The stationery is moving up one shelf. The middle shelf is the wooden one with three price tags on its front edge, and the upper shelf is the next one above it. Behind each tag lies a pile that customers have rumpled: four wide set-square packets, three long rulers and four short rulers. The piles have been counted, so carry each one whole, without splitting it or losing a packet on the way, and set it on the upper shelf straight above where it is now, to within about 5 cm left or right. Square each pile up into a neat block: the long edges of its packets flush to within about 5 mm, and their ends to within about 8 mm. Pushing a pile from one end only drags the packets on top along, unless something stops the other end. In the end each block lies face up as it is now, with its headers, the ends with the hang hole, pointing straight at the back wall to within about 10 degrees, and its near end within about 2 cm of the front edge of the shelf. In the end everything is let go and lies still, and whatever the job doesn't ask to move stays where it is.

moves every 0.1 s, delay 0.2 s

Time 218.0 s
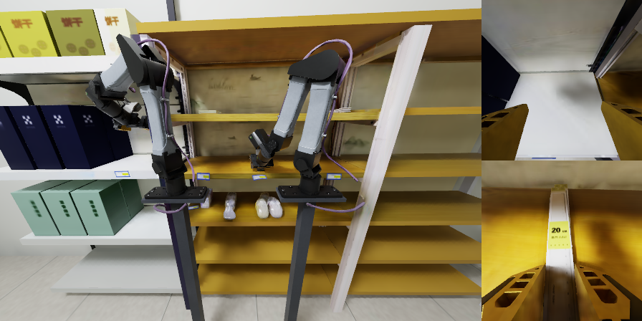C518 R522564427490558581599501512035 L375516433501557582600500499093

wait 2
R500490497501499500490
R501480496503499499490
R502470493504499499490
R503466490504499497490
R504474482502499495490
R504482479500499494490
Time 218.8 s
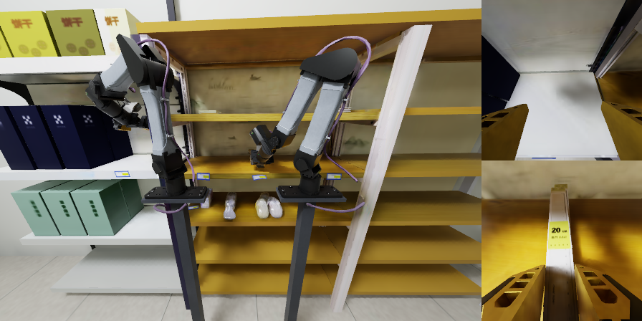C518 R521556425486553583599505514035 L375516433501557582600500499093

R503487479499499494490
R505489483499501495490
R502492488499501496490
R500493492500500497490
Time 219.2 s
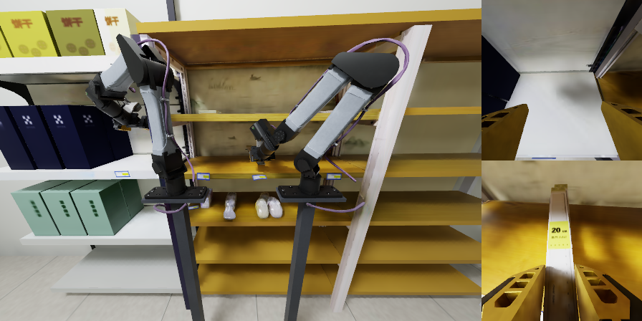C518 R520552418483554582598501520035 L375516433501557582600500499093

R497492494
R495490495502499500490
R494490496
R494490497502499501490
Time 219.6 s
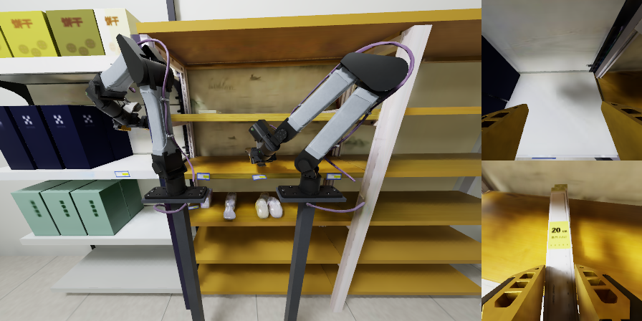C518 R519554415482556581597498523035 L375516433501557582600500499093

R496491498
R498491499
R499491500
R500491501
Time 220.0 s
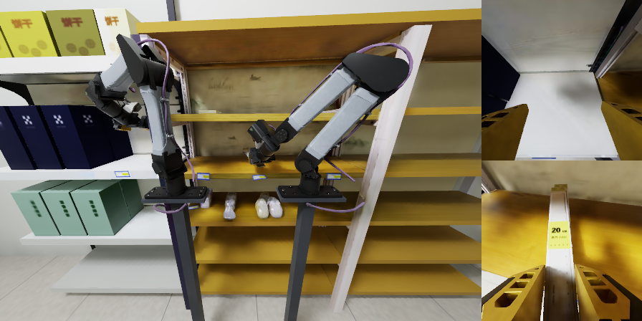C518 R518553413480556580597499525035 L375516433501557582600500499093

R501490502502502500490
R501490502502502500490
R501490502502502500490
R500490502502502500490
R500490502502502500490
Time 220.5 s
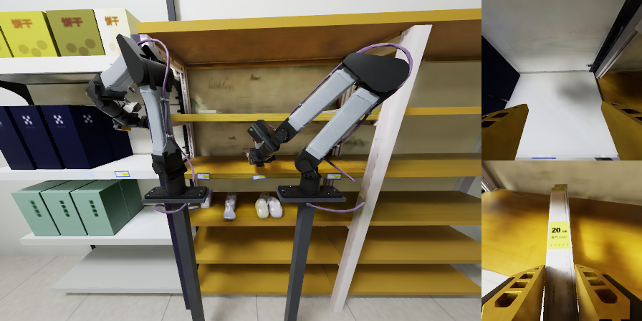C518 R518554413480556580597499525035 L375516433501557582600500499093

R499490502502502501490
R498490502502502501490
R498490503502502501490
R498490503502501501490
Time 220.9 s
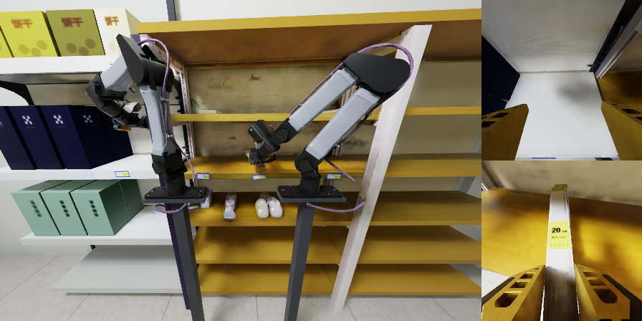C518 R518554413481556580597498525035 L375516433501557582600500499093

R498490503502501502490
R492492494501496501490
R487494485501492500490
R479493474499485500490
R477493468498481499490
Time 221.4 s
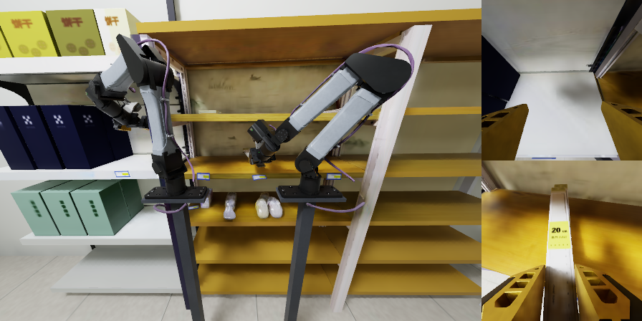C518 R516553411477556580596498529035 L375516433501557582600500499093

R486494477498486499490
R484489476498484499490
R481483472497481499490
R477471467497475500490
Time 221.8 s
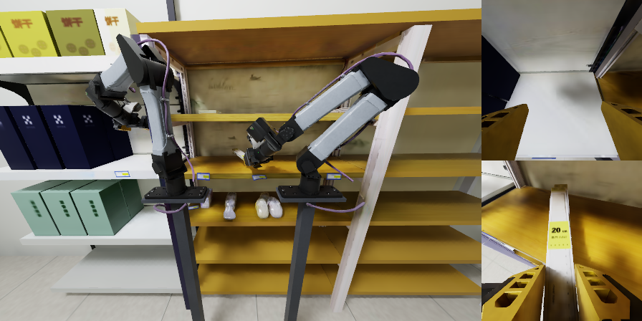C518 R511551403464556575590500544035 L375516433501557582600500499093

R477462466497473502490
R484459466497473501490
R489462464497471499490
R495465462497470497490
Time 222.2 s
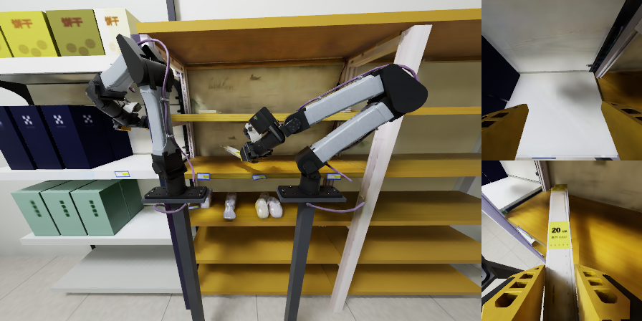C518 R504540394444554563577507563035 L375516433501557582600500499093

R499467460497469497490
R502467456497468497490
R504466454498467497490
R507455456500469499490
